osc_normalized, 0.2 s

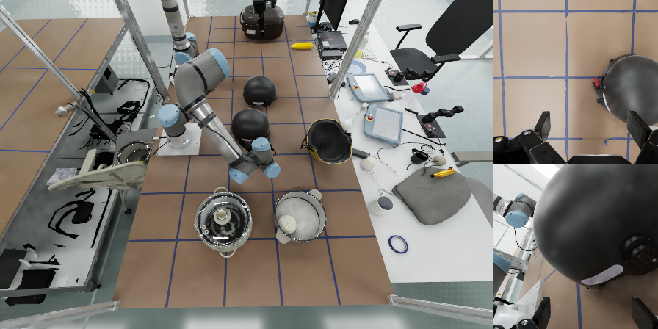R 403 -448 60, -43 81 -41, 63 -6 -77, 88. L 521 187 344, 16 -1 -99, 1 -100 1, 87. Camera 417 -1118 993, -1 49 -87, 100 -1 -1

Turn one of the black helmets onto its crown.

[-0.030, 0.070, -0.033, -0.001, 0.000, -0.009, -1.00, 0.000, 0.000, 0.000, 0.000, 0.000, 0.000, -0.99]
